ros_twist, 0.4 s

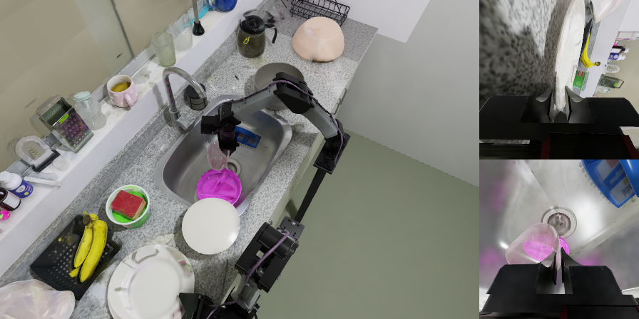R 374 -11 124, 15 -13 -98, -75 -66 -3, 6. L 186 542 181, 86 34 -37, 37 6 93, 21. Camera -17 549 1223, 26 -44 -86, -86 -52 0

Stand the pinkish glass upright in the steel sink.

right_twist: {linear: {x: 0.053, y: -0.100, z: -0.054}, angular: {x: -0.11, y: 0.02, z: -0.57}}
right_gripper: {position: 0.000}
left_twist: {linear: {x: 0.001, y: 0.000, z: 0.000}, angular: {x: -0.01, y: 0.00, z: 0.00}}
left_gripper: {position: 0.020}
